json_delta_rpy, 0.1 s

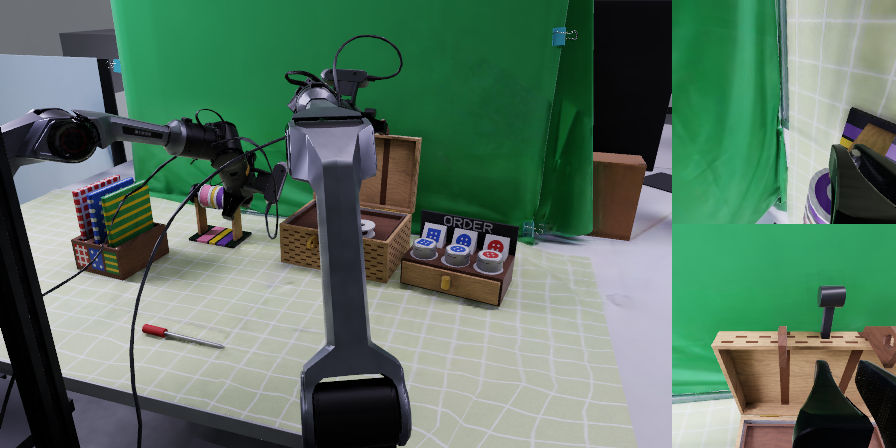R 610 -111 244, 90 -7 -43, -8 -100 -1, 25. L 548 115 98, 66 22 -71, -74 2 -68, 9. Camera -370 -413 490, 87 31 -39, 34 -94 0

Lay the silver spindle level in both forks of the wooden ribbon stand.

{"right": {"position": {"x": 1.7, "y": 0.2, "z": 2.8}, "rotation": {"roll": -0.1, "pitch": -1.0, "yaw": 0.1}, "grip": 0.26}, "left": {"position": {"x": -0.6, "y": -0.5, "z": 0.2}, "grip": 0.00}}
